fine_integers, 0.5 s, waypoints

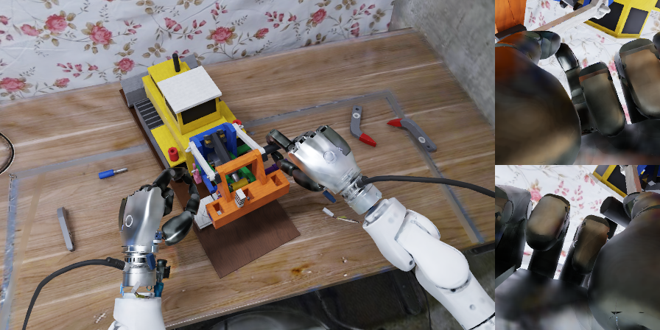R 505 -90 251, 63 65 -42, -48 -10 -87, 13, tips 54 -142 239, 54 -166 239, 48 -134 149, 70 -130 139, 78 -143 115. L 484 68 239, 55 -81 -21, 80 44 40, 0, tips -18 152 230, -21 158 230, -7 147 143, 14 148 139, 24 161 123. Camera 64 92 893, 54 -16 -83, -29 -96 0
50473,-9040,25092,-17473,10139,-3177,1344,5354,-14211,23892,5396,-16616,23896,4829,-13396,14915,7025,-13010,13905,7826,-14286,11538,48430,6786,23874,11575,13715,-3972,0,-1835,15192,22956,-2074,15762,22958,-678,14747,14268,1380,14817,13908,2424,16120,12269

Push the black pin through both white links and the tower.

50491,-9068,25068,-17475,10160,-3186,0,5352,-14202,23897,5397,-16611,23894,4829,-13396,14915,7021,-13014,13900,7826,-14286,11538,48972,5024,23115,11071,13806,-4342,0,-1834,15189,22957,-2071,15753,22951,-681,14752,14262,1380,14817,13907,2424,16120,12269
